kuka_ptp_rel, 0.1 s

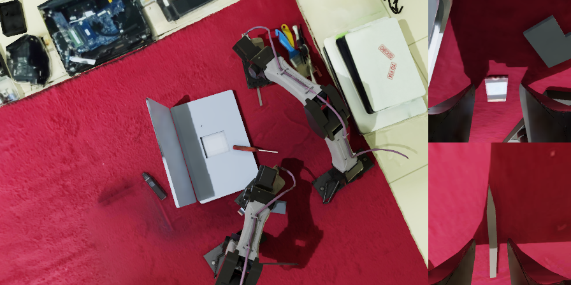R joints 8 128 100 -56 4 30, 418 -153 14, 11 -6 -99, -38 -92 1, 32. L joints -55 75 34 -50 0 23, 91 113 12, -2 1 -100, -98 -22 1, 45. Camera 188 153 1461, 10 -5 -99, -56 -83 -1

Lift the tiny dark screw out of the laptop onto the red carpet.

R: PTP_REL {A1 -0.03, A2 -0.58, A3 1.70, A4 -1.70, A5 0.00, A6 -0.04}
R: GRIP(32.7)
L: PTP_REL {A1 0.02, A2 -1.12, A3 1.83, A4 -3.08, A5 0.00, A6 0.02}
L: GRIP(44.7)
